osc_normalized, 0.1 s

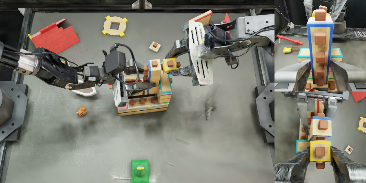R 61 -72 226, 11 51 -85, 97 14 21, 31. L 55 -24 162, 13 -96 -25, -99 -14 0, 31. Camera -267 12 839, 38 0 -92, 1 -100 0

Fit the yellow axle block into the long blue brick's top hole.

[-0.007, 0.011, 0.002, 0.000, 0.000, 0.000, 1.00, 0.000, 0.000, 0.000, 0.000, 0.000, 0.000, 1.00]
